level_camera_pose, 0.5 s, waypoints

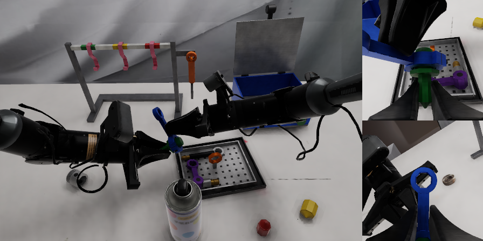R -33 345 356, -97 25 4, 17 50 85, 12. L -59 391 332, 88 40 26, 22 15 -97, 13. Camera 480, -3 68 73, 100 5 0
R492586339403525504517550585012 L485598333588540526522515403013

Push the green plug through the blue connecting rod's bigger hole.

R492586339403525504516550585000 L487596333589539525521515403001
